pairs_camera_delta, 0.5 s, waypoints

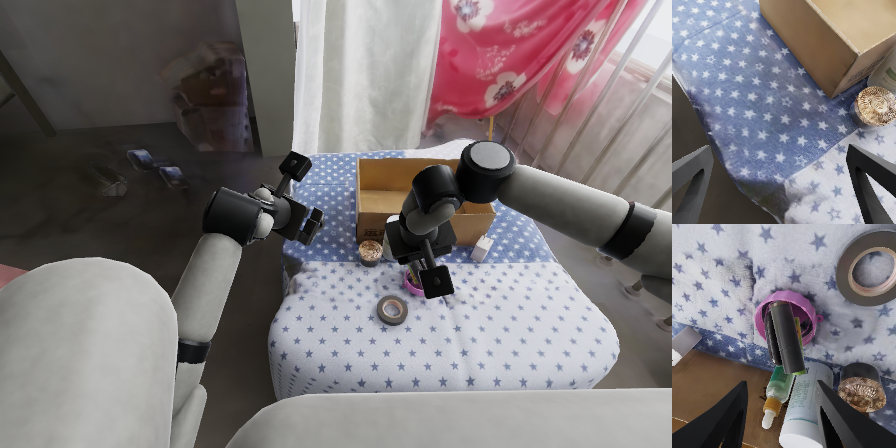R 156 59 608, 25 51 83, -96 26 13, 42. L -67 -17 665, 40 3 92, 83 41 -38, 89. Base. Camera 597, 1 -70 -71

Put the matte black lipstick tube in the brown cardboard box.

R: position x=-8 y=-4 z=+18 rotation rx=+0.8 ry=-1.5 rz=-7.9 grip=-1 | L: position x=+0 y=-1 z=+0 rotation rx=-0.2 ry=-0.4 rz=-0.2 | base forward=+1 left=+0 turn_left=+0.1
